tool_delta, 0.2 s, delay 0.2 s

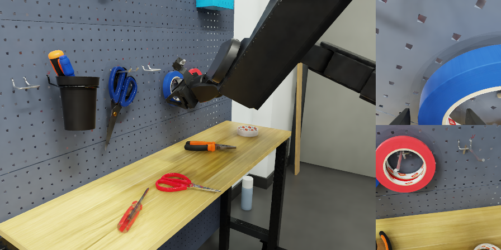R 206 88 971, -68 36 64, 68 0 73, 99. L -47 170 923, -76 32 56, 40 -45 80, 42. Camera 348, 0 28 96, 100 0 0

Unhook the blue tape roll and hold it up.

L498498508501499499501
